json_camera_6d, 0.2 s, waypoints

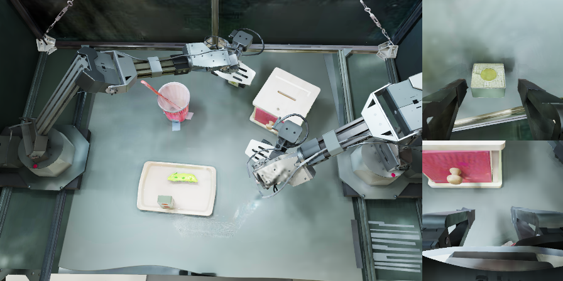R 192 30 938, 34 -25 91, 85 48 -19, 45. L 72 -206 1081, 21 0 98, -88 -44 19, 58. Camera 955, -1 -38 -92
{"right": {"position": [0.192, 0.030, 0.938], "rotation": [0.391, -0.840, -0.376, 0.854, 0.483, -0.194], "gripper": 0.045}, "left": {"position": [0.072, -0.206, 1.081], "rotation": [-0.435, 0.896, 0.091, -0.876, -0.445, 0.188], "gripper": 0.058}}

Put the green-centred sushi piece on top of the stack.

{"right": {"position": [0.192, 0.031, 0.938], "rotation": [0.390, -0.841, -0.376, 0.854, 0.483, -0.195], "gripper": 0.046}, "left": {"position": [0.076, -0.204, 1.086], "rotation": [-0.434, 0.896, 0.094, -0.874, -0.445, 0.195], "gripper": 0.059}}
